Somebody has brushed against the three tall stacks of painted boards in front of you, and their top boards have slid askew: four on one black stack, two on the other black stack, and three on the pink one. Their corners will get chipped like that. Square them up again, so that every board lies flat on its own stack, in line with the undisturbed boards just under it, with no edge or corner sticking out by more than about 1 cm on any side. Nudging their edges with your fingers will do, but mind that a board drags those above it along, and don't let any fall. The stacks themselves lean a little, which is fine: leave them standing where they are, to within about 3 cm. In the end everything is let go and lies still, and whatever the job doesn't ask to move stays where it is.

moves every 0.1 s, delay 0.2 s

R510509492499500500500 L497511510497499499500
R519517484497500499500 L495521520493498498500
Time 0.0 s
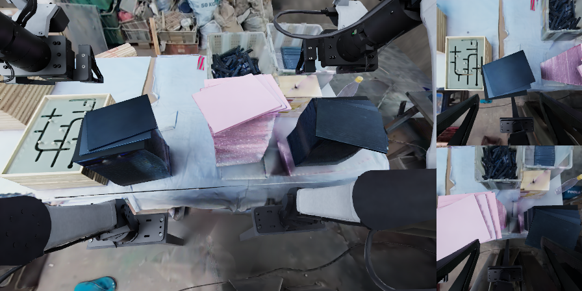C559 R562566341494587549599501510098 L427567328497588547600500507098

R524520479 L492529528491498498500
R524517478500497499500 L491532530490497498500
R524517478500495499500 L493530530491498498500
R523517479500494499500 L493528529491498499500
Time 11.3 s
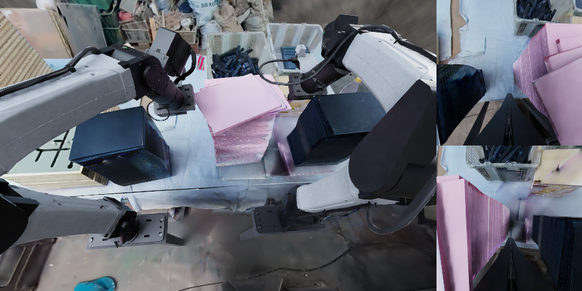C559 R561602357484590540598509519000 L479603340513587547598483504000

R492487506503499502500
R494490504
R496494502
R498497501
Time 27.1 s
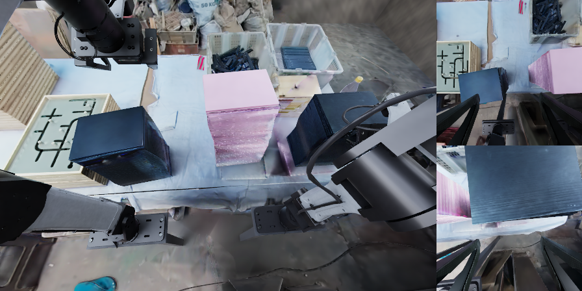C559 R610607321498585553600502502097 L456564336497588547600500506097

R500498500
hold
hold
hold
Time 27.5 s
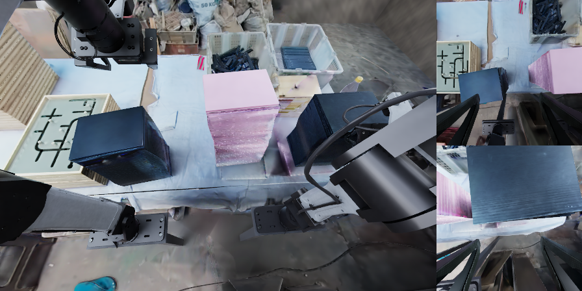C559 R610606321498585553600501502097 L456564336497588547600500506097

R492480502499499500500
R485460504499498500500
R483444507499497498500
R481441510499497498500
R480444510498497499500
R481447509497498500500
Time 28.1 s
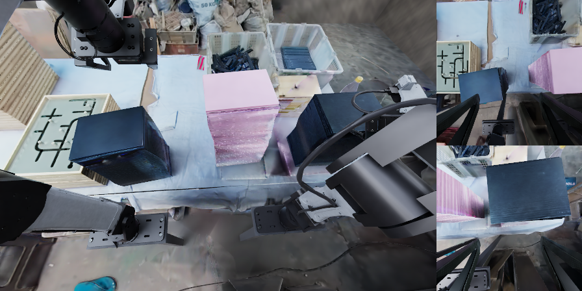C559 R604589322495585553600502506097 L456564336497588547600500506097

R483450509497498500500
R485454509496499501500
R493475507496500502500
R500493506497501501500
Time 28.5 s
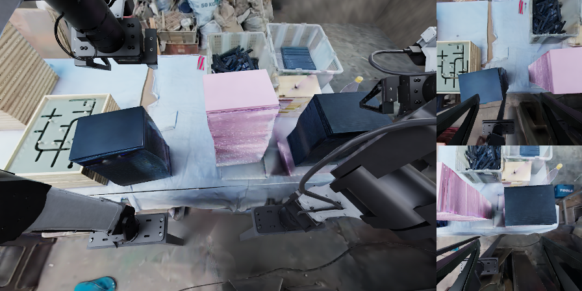C559 R596568323493585552599501511097 L456564336497588547600500506097

R503507503496502502500
R502509503496501502500
R501508503496501502500
R501508503496500502500
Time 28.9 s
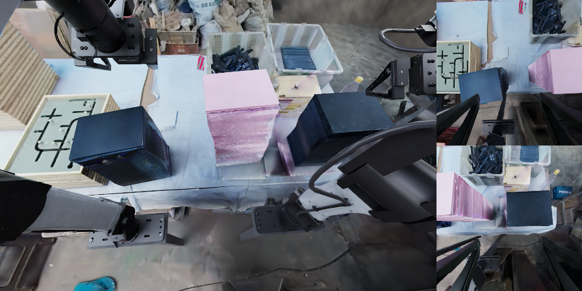C559 R596564324494585552599500510097 L456564336497588547600500506097

R502507502497501502500
R501505501
R500502500
hold
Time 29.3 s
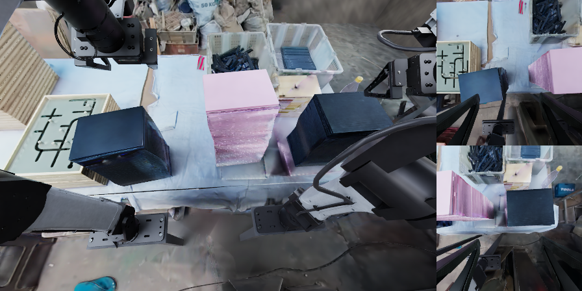C559 R596566325493586550600502510097 L456564336497588547600500506097

hold
hold
hold
hold
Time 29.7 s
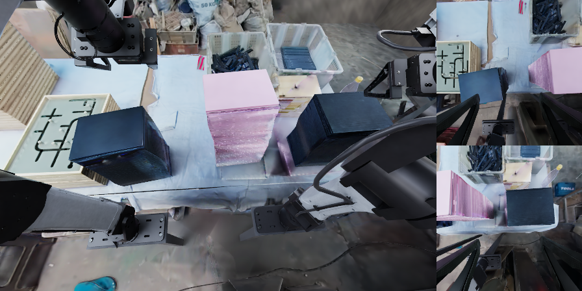C559 R596566325493587550600502509097 L456564336497588547600500506097

hold
hold
hold
hold
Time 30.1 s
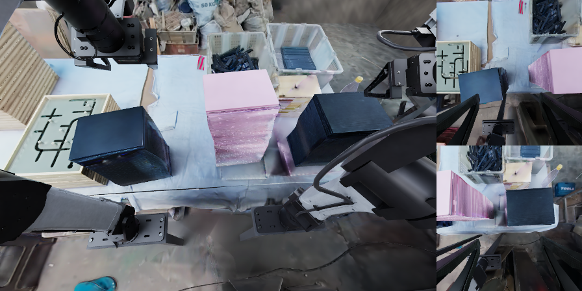C559 R596566325493587550600502509097 L456564336497588547600500506097

hold
hold
hold
hold
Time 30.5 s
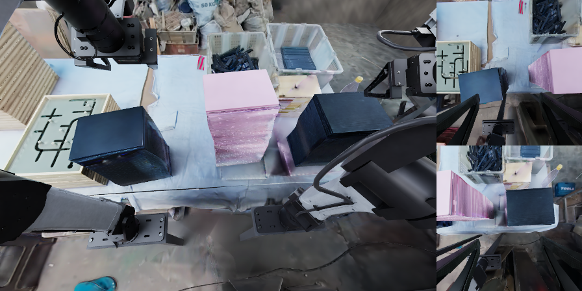C559 R596566325493587550600502509097 L456564336497588547600500506097

hold
hold
hold
hold
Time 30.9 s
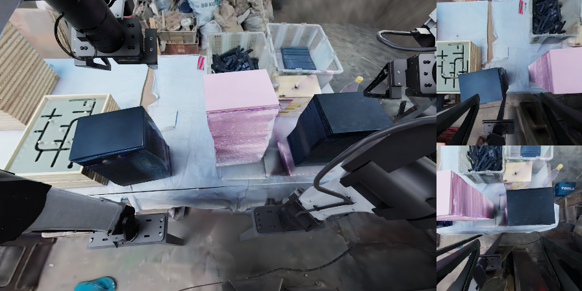C559 R596566325493587550600503509097 L456564336497588547600500506097

done
